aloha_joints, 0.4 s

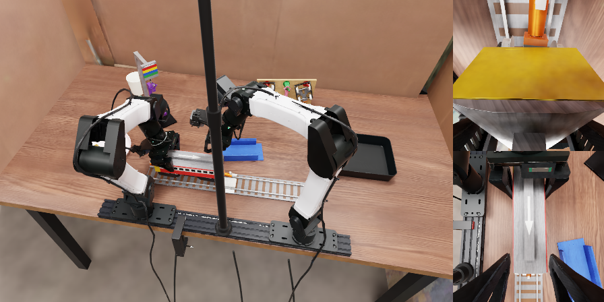R joints 54 87 75 -55 -18 -34, 172 67 190, 0 50 -87, 100 1 0, 41. L joints -1 67 41 -63 19 -92, 169 192 90, 2 -33 -94, 100 2 2, 69. Camera -472 -96 919, 65 11 -75, 17 -99 0
[-0.026, 1.171, 0.718, -1.092, 0.334, -1.607, 0.77, 0.938, 1.521, 1.307, -0.964, -0.314, -0.585, 0.46]

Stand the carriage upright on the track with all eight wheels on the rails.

[-0.026, 1.177, 0.698, -1.074, 0.334, -1.602, 0.30, 0.938, 1.521, 1.307, -0.964, -0.317, -0.588, 0.45]
